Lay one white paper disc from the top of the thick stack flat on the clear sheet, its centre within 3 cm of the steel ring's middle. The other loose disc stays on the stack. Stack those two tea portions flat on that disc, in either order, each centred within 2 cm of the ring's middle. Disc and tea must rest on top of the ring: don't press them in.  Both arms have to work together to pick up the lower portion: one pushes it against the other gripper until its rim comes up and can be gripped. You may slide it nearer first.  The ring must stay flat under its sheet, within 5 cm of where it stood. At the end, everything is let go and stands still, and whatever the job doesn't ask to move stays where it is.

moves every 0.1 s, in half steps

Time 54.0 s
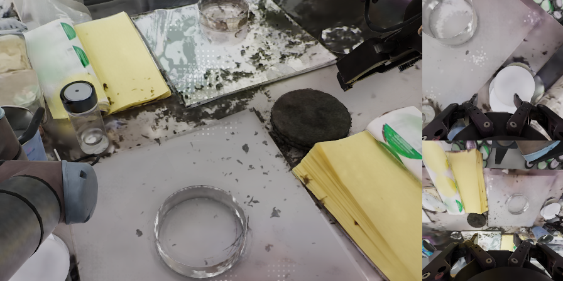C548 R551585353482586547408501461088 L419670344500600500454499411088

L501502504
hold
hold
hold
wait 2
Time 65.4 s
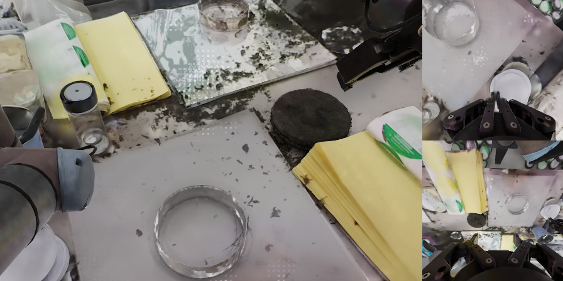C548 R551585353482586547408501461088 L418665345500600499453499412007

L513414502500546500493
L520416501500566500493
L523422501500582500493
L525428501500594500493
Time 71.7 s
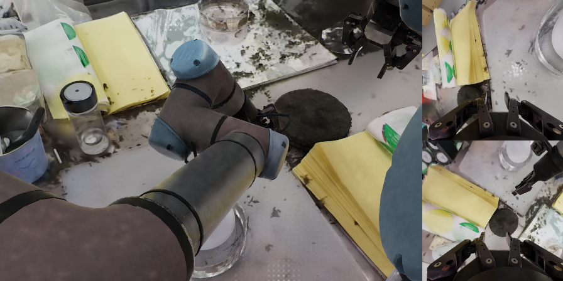C548 R578626410503598519421491561056 L531668399550585517418553479049

R585640679468592512485 L554520660512480444508
R585642676471588512487 L552520652512482447507
R577650662474574510490 L544516624510486457506
R569658647478560509492 L535514603506488465500
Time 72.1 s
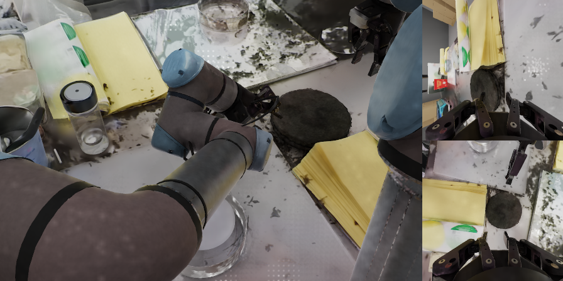C548 R587641429502600506445496584044 L537670416565572525432569477055

R557656621486542505500 L523510568506492476500
R545652599490528504500 L515508541504494486500
R533630573494516502500 L507504520502498493500
R525610555499508501500 L505504509
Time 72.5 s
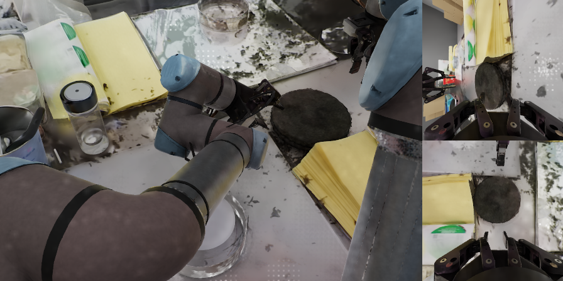C548 R594661444500600500461500592040 L539672424570565529440576476057

R518576535 L503502503
R511548522
R508526512
R504512507
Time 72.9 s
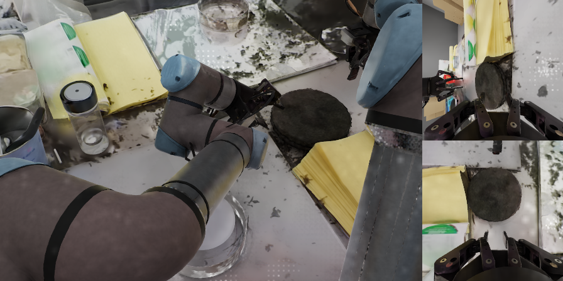C548 R595668447500600500461500592040 L540672424571565529440576476057

R503506503
hold
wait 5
R499516496 L507510499
R498534491 L513520497
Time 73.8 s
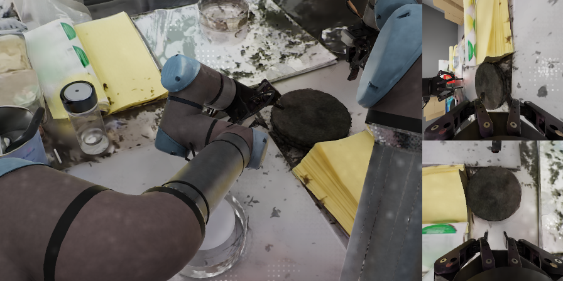C548 R596669447500600500462500592040 L540672424571565529440576476057

R496564490 L523534501
R494590490 L532546506
R492592491 L535548509
R491590492 L536542513
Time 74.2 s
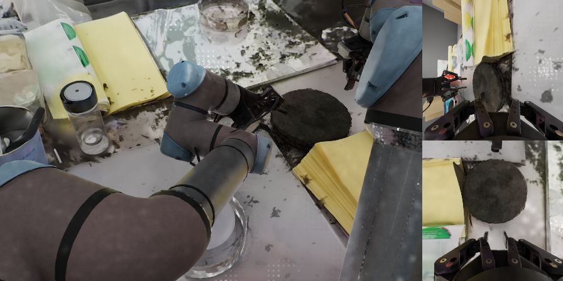C548 R595678446500600500462500592040 L543677424571565529440576476057

R492568494 L536534513
R490550495 L536526513
R490530495 L536518513
R490518495 L537512515
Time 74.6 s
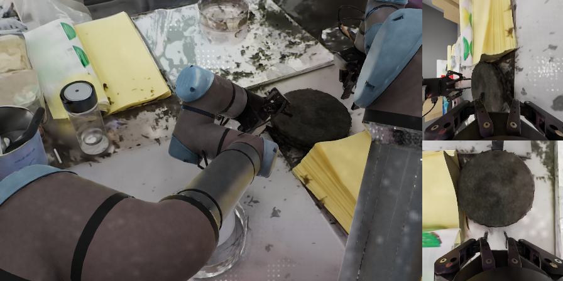C548 R595684446500600500462500592040 L547680426571565529440576476057

R490510495 L537508515
R490506495 L540504515
R490504495 L536504513
R490502495 L533504510
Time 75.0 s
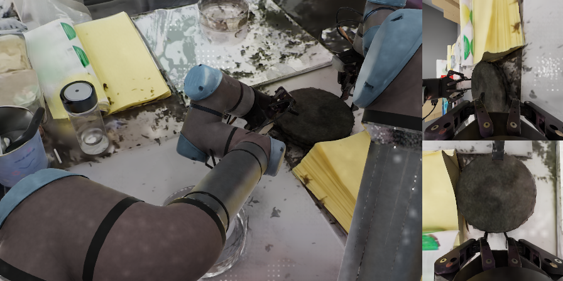C548 R594685445500600500462500592040 L551681428571565529440576476057

R492500497 L519488507
R493500498 L508470500
R496498498 L501452499502500493487
R496498498 L501434499503500489487
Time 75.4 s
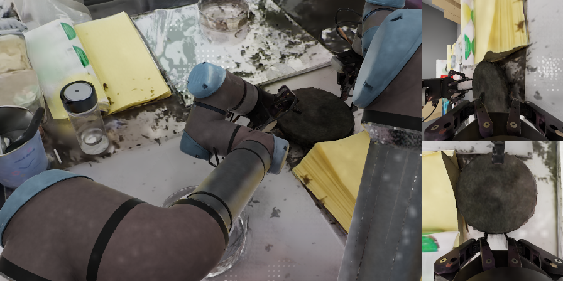C548 R593685445500600500462500592040 L552680428570565529440576476057

R496498498 L503420500507500483477
R496498498 L503418503508500479477
R497496500 L508420503510500478473
L512424505510500478479
